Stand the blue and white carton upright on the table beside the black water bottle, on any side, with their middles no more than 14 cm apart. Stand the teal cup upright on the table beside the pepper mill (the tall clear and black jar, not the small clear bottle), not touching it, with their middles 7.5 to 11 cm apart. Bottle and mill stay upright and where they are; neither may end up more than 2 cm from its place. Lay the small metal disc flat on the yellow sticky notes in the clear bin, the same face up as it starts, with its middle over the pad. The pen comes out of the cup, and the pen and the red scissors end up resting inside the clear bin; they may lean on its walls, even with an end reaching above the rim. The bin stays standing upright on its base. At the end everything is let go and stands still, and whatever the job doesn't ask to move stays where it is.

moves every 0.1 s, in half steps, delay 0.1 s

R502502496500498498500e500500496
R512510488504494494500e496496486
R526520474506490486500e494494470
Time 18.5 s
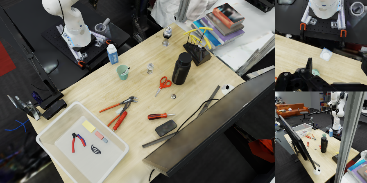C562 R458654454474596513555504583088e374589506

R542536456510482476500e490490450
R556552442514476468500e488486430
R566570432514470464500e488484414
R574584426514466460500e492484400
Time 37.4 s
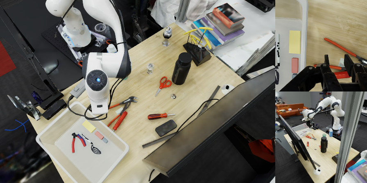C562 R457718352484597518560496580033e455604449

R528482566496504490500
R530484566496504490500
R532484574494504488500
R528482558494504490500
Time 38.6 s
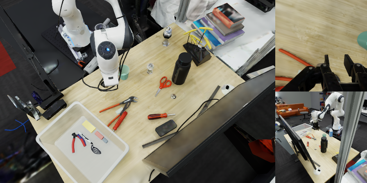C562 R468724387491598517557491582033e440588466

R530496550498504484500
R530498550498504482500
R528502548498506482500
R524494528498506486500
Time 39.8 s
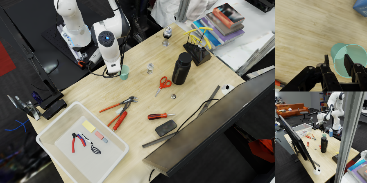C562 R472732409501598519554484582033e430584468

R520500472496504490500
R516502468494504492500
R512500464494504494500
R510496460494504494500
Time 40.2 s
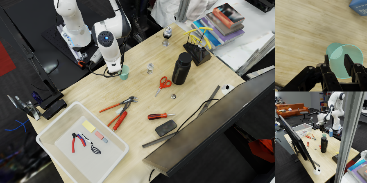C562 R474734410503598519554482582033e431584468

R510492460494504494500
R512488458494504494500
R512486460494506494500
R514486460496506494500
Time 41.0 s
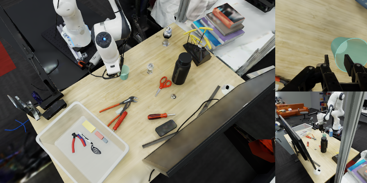C562 R475733405507598517555483582033e432585468

hold
R500502504
R500500504
R500500504
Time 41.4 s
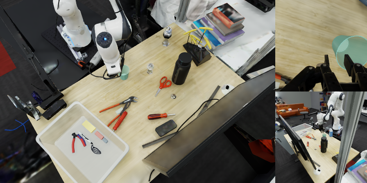C562 R475733405506599516555484582033e433585468

R500498504
R500498506
R500498504
R500498504
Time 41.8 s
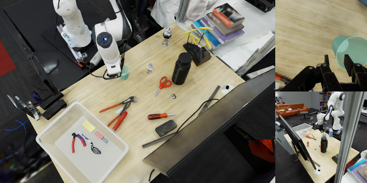C562 R475733405506598516555483582033e433585468

hold
hold
hold
R506512504
R510528506502500502500
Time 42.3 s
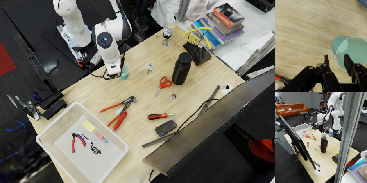C562 R475733405506598517555483582033e434585468

R510542508
R504554504
R496556498
R494552494
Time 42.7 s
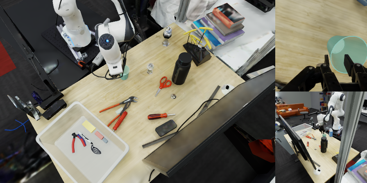C562 R478738408506598519556481581033e440588469

R492542490
R494532490
R494522488
R494514490
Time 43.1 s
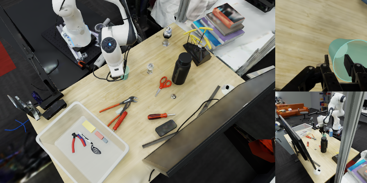C562 R477743408505598519556482581033e445590469

R494510490498498498467
R494508492498498498467
R494508492498498498470
R494508492498498500480
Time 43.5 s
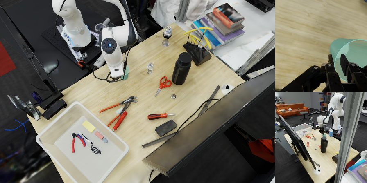C562 R477743408505598519555482581009e446591469

R496508494498498500491
R496506494498500500495
R496506496498500502495
R496506496496500502495
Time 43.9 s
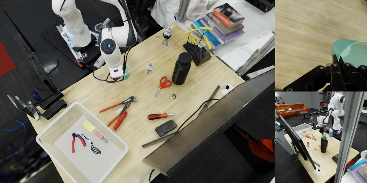C562 R477743408506598519555481581005e446591468

R496506496
R496506496
R496506496
R496506496
R494490498
R494474498
R494454500
R494438504
R500446512
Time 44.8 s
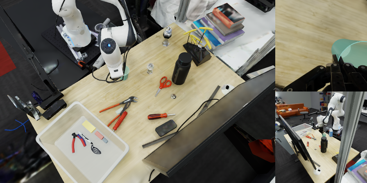C562 R476740405503599516554485583005e444590468

R502462524502504496495
R498478528504504496495
R496488526
R496490524
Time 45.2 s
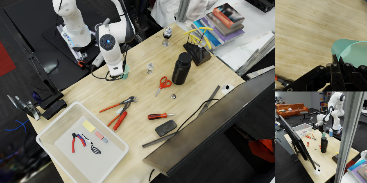C562 R477736405505598516554483583005e439587469

R496492520
R498492518
R500492512
R500494504
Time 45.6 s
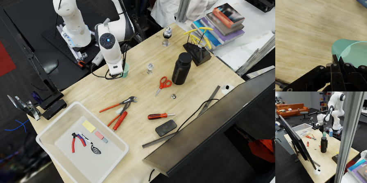C562 R476736408505598518554483582005e437586469

hold
R500500496
R500502494
R500504496
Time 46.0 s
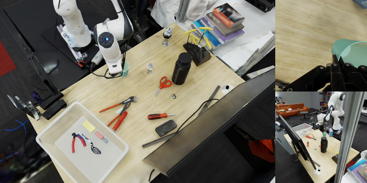C562 R476735408506598518555482582005e435585468

R500504496
R500504496
R500504498
R500504498
R500504498
R500504498
R500502496
R500502496
hold
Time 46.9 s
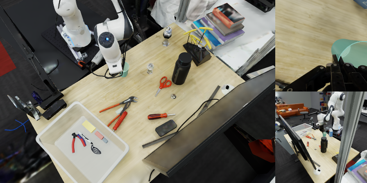C562 R476735408505598517555483582005e435586469

hold
R502498496
R502498498
hold
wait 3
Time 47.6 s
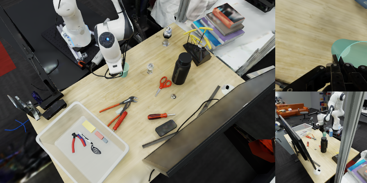C562 R476735408505598517555483582005e435585469

R508480506
R516462514
R534450534
R554444558
R562448572506502494495
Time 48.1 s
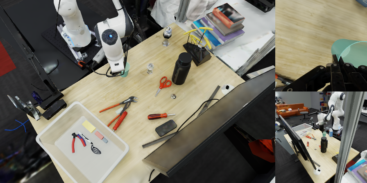C562 R480731408502599514555487582005e431584469

R564460582508502494495
R560472588508500494495
R558480590508500496495
R540488574506498498495
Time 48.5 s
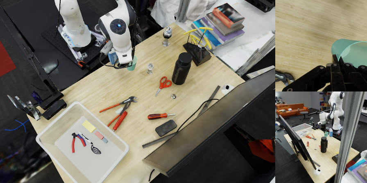C562 R491726418505599515556485582005e424582468

R542492572
R546496570
R556496576
R548496560
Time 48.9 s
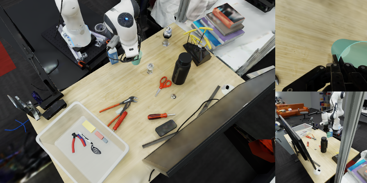C562 R498725427505599516555484582005e424582470

R552500558
R556504556
R562508562
R548510548
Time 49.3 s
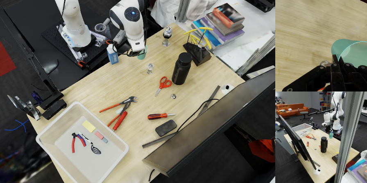C562 R507724436507598518554481582005e427582473

R550516548
R554522550
R556522552
R562528556
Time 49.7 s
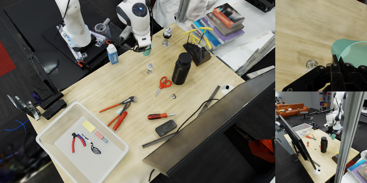C562 R514725443507598518554481582005e433584477

R564532558
R552530546
R550536546
R550538546
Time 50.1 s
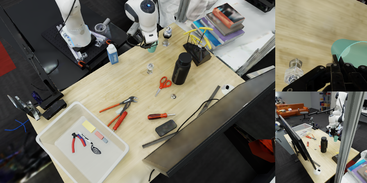C562 R523729453507598517554482582005e441587484

R538530534
R536534530
R532536526
R526532524
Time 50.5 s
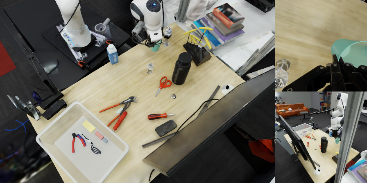C562 R529733458506598517554482582005e447590488

R522534518
R516534512
R512532508
R508526504
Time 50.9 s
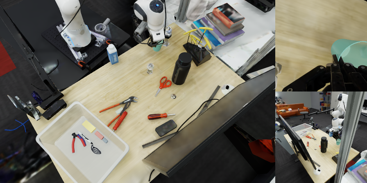C562 R532737462505598517555483582005e452594491

R506524500
R504524498
R504524498
R502520498
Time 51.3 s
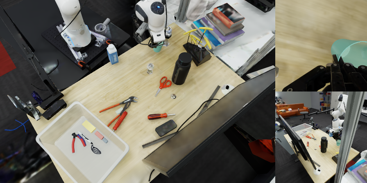C562 R533740462505598517556483581005e454596492

R502520498
R502518498
R502514498
R502510496
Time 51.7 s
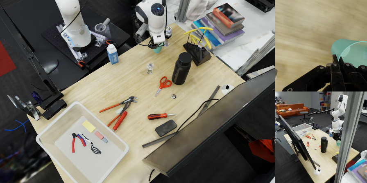C562 R533742462505598517556483581005e456597493

R500508496
R500506498
R500504498
hold
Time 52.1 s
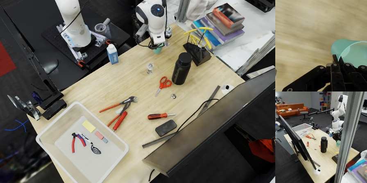C562 R533743462505598517555483582005e456597493

hold
hold
hold
R500500500500502502528
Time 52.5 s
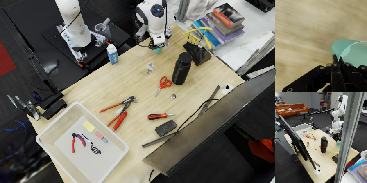C562 R533743462505598517555483582005e456597493

R500500500500502502528
R498500500500502502526
R498500500502502502517
R498500500502502502507
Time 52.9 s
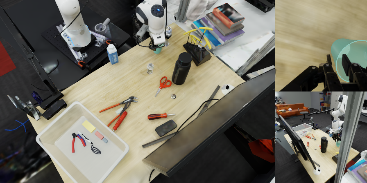C562 R533743462505598517555483582033e456598493

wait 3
R498500504
R498500504
hold
hold
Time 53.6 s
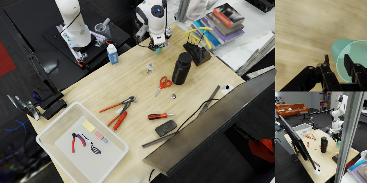C562 R533743462505598518555483582033e457598492

R498480498
R496462494
R478430486500506506540
R460404480502512510540
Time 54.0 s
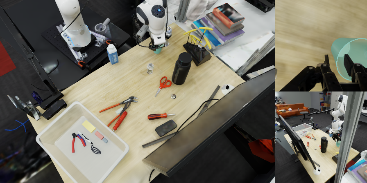C562 R533741460504598517557484581036e455596491

R428390478504518514540
R400388478508522516539
R384408482510520516529
R382426490512518514520
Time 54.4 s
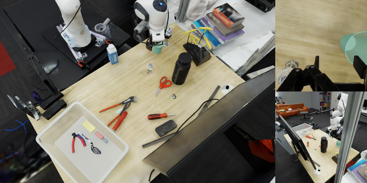C562 R525727452497599516566490574074e445590487

R390440498512514510510
R394450502510512510500
R398454504510512508500
R402458504512512508500
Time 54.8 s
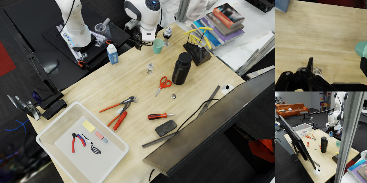C562 R510719446490598518573495568085e431583476

R404460504514512506500
R404462500514512506500
R406464496514512504500
R404468496514512504500
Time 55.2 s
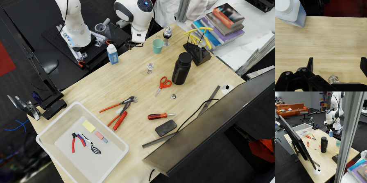C562 R496715442485596523578497562085e417581467

R404470496512512504500
R408474498512512504500
R410484502512512504500
R416492508510512504500
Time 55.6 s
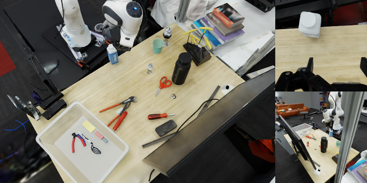C562 R482711437483594529583498556085e404582461

R424498510508510504500
R436506516508510504500
R450512520506508504500
R460514522506508502500
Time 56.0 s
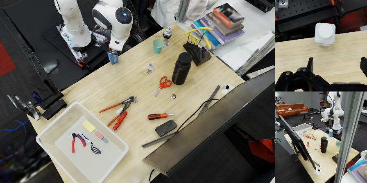C562 R472712436481592534587499549085e397582460

R466516522504506502500
R474512520
R478512518504502500500
R484514518504502500500
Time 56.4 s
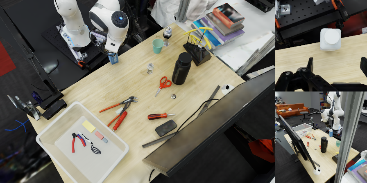C562 R469714437481591536589501546085e396582460

R484516520
R486518520504504500500
R490518520
R494514518
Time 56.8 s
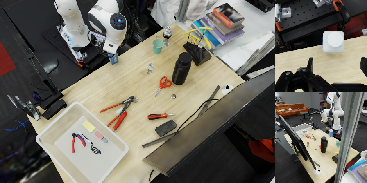C562 R466715438480590538590501544085e395583459

R498512516
R502510516
R502508514
R504508514
R504508514
R504508512
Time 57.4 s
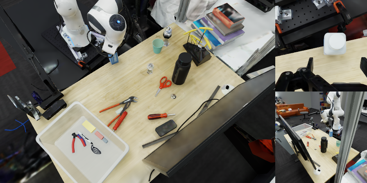C562 R465716438479590539590502544085e395583459

R506506510
R506502508
R506500504
R504498502
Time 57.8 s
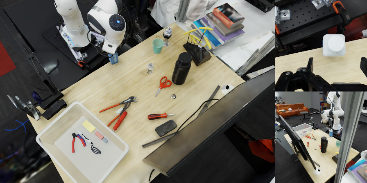C562 R466717440481590539590500544085e395583459

hold
hold
hold
hold
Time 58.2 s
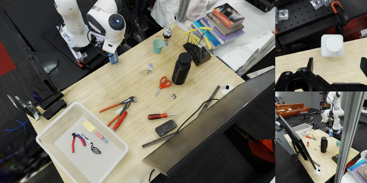C562 R466716440482590539590499544085e394583458

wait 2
R496514504
R494526508
R492540516500496502500
R490550518
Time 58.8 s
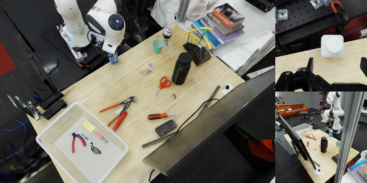C562 R466719441482590539590499544085e395583458

R490556520500494502500
R490560518500494502500
R490558516
R488558512
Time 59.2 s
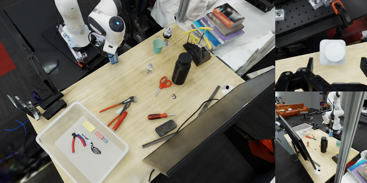C562 R465726446481590539589499545085e400583458

R488552506
R488548502
R490540498
R490534496
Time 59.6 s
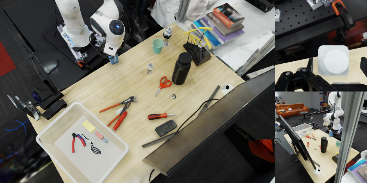C562 R463732449481590539589499545085e408582460

R492528492
R494522492
R496516488
R498510488
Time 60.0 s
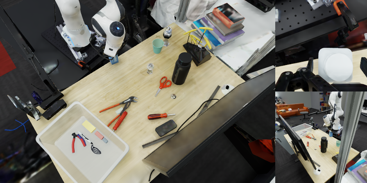C562 R463735449480590539589500546085e413582462

R498508488498498498460
R500506488500498498460
R500506490500498498460
R500504490500498500460
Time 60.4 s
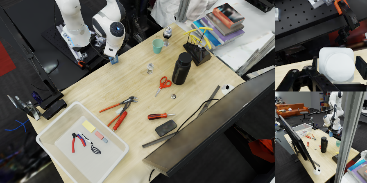C562 R462736449480590539589500546061e415582463

R500504490498498500460
R502502494498498500460
R502502494498498500460
R502502494498498500460
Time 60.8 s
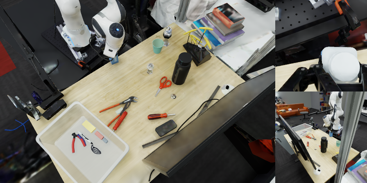C562 R462736449480590539589500546052e416581464

R502502494
R502502494
R502502494
R502502494
R502482492
R504462490
R506442486
